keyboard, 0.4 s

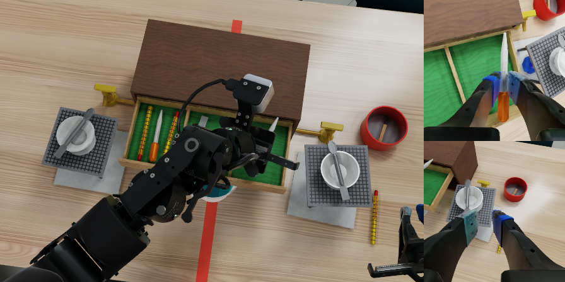R 261 648 119, -9 51 86, 99 0 11, 13. L 82 741 245, 47 81 36, 84 -29 -45, 6. Camera 899, 0 95 31, 100 0 0

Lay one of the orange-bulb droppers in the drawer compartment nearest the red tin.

R> x1 L> d3 f32 s1 k1 l1 x6
